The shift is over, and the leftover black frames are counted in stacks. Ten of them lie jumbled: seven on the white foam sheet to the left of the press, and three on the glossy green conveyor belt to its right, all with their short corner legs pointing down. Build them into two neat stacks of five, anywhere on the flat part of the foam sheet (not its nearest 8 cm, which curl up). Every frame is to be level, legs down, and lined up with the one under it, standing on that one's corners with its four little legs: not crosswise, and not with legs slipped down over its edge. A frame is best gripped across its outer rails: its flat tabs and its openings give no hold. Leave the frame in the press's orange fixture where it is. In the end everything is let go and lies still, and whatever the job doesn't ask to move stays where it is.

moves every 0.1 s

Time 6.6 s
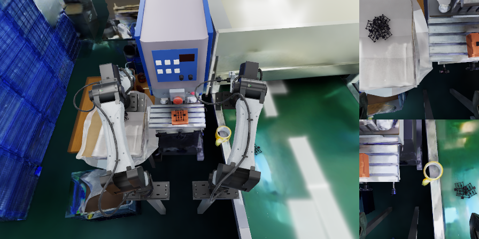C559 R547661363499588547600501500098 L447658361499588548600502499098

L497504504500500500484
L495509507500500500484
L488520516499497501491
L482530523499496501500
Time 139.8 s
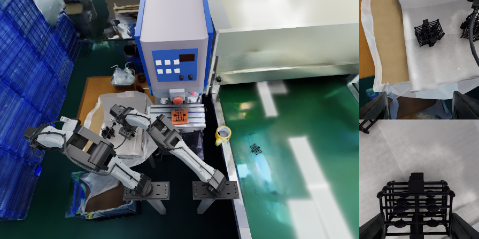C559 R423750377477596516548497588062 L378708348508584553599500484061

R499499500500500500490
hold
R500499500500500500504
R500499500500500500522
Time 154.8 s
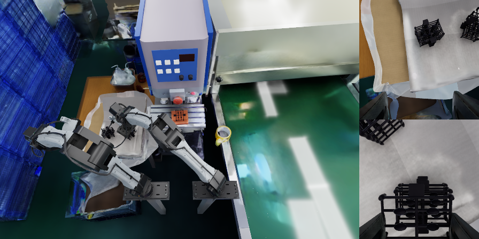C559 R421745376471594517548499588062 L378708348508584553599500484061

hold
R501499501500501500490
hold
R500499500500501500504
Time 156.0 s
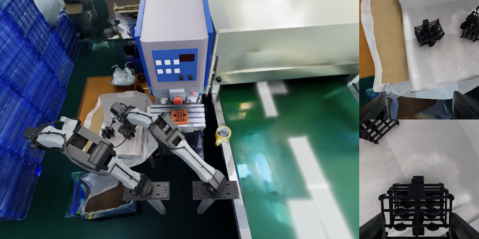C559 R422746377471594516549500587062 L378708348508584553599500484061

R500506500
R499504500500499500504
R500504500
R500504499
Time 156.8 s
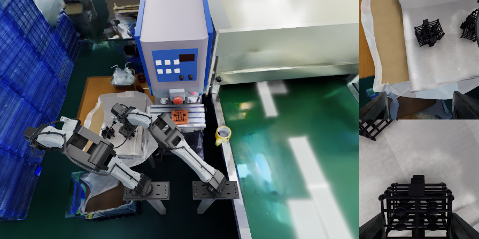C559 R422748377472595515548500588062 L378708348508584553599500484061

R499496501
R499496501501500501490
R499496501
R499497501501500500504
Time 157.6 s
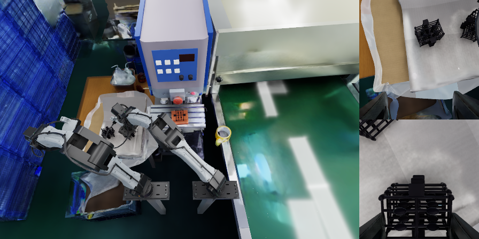C559 R422748377472595515548500587062 L378708348508584553599500484061

R499497501501500500504
R499497501
R500497501
R500498500500500500490
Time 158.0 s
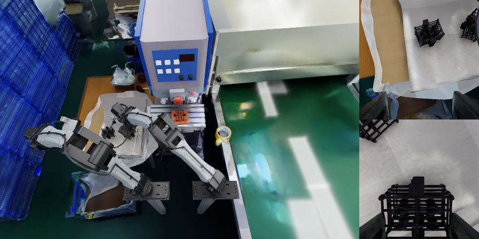C559 R422748377471594516548500588062 L378708348508584553599500484061

hold
R500499500500500500504
R500499500500500500522
R500499500500500500522
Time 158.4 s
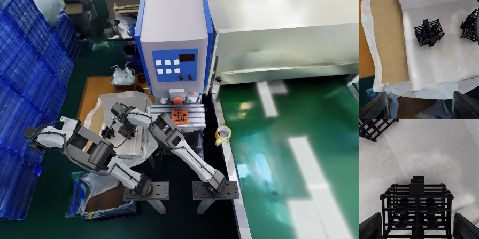C559 R422747377471595515548500588075 L378708348508584553599500484061

R500499500500500500514
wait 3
R498493501501500502500
R497486502502500503500
R498475502502500503500
R498463501503500504500
R501453499502500503500
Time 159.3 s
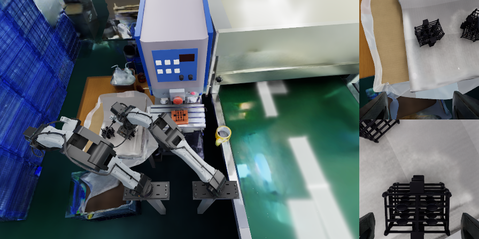C559 R422744377471594516548500588082 L378708348508584553599500484061

R504447497502500503500
R509449494500500501500
R512453492499500499500
R512463492
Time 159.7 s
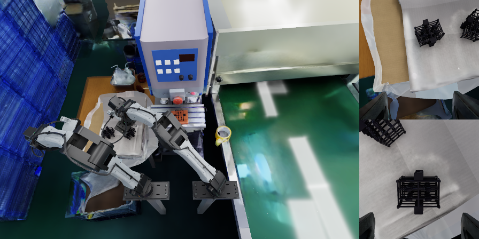C559 R424731376470594517548500588082 L378708348508584553599500484061

R511471493
R508481495
R505487497
R503490498
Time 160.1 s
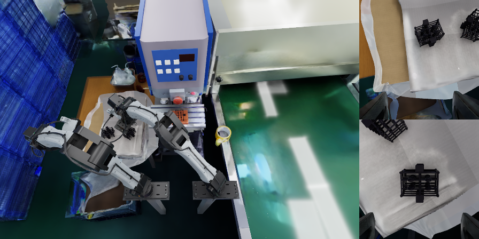C559 R425727375471595515548500588082 L378708348508584553599500484061

R502491499
R502491499
R502490500
R502491500
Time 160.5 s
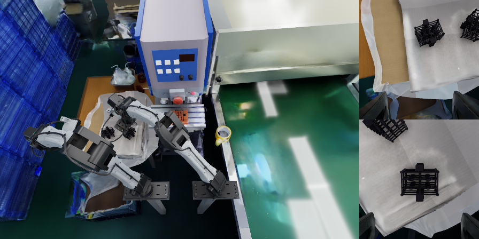C559 R425726375471594516548500588082 L378708348508584553599500484061

R502494499
R502500499
R502505499
R501506499
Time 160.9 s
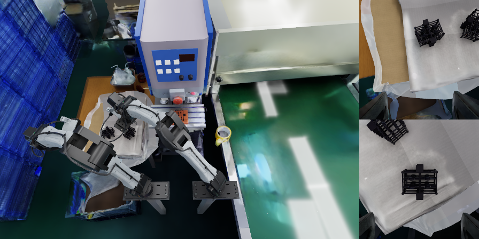C559 R426723375470594517548500588082 L378708348508584553599500484061

R501505500
R501504500
R500504500
R500504500
R500503500
R500503500
R500503500
R500503500
R500503500
R500503500
R500503500
R500502500
R500502500
R500503500
R500502500
R499502500
R499502500
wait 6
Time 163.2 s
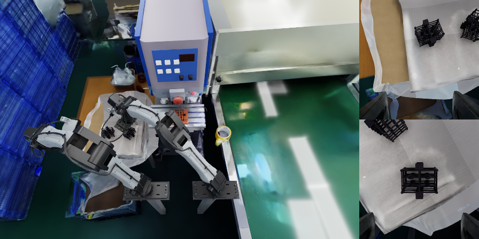C559 R426725374471594516548500588082 L378708348508584553599500484061

hold
R499498500
R499498500
R499498500
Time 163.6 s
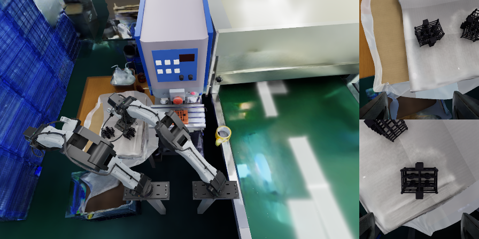C559 R426725374471594516548500588082 L378708348508584553599500484061

R499498500
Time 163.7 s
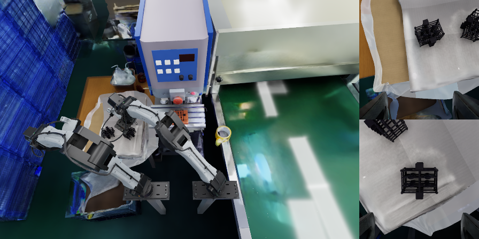C559 R426725374471594516548500588082 L378708348508584553599500484061

done
